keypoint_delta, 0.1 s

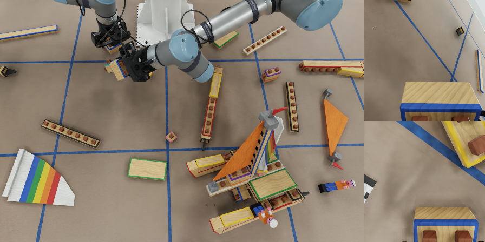R -270 798 729, -16 97 21, -79 0 -62, 86. L -184 716 538, -72 65 25, -41 -69 60, 64. Camera 816, 4 91 41, 100 -5 0

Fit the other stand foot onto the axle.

R499503501496501498503501503 L500500500517528476484473524
